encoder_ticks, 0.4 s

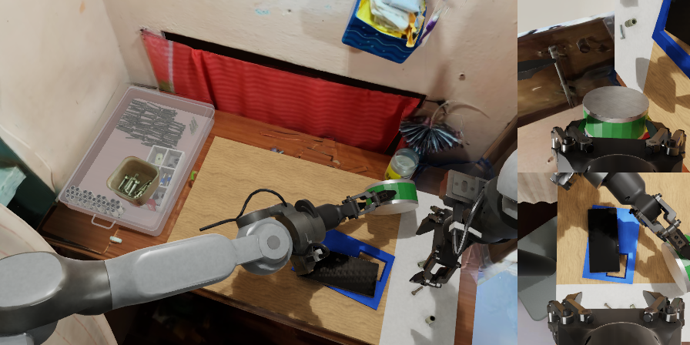R joints -51 -58 13 129 86 -30 -44, 289 -302 184, 10 14 -99, 84 -55 0, 89. L joints -21 -76 77 -95 31 7 3, 431 -310 130, 19 -93 -31, 26 35 -90, 87. Camera 123 27 896, 49 -14 -86, -27 -96 0
1463,1388,2191,3519,3023,1705,1542,89,1815,1182,2928,967,2400,2123,2079,87

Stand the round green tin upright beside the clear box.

1463,1388,2191,3519,3023,1705,1542,89,1704,1135,3068,971,2835,2196,2067,46
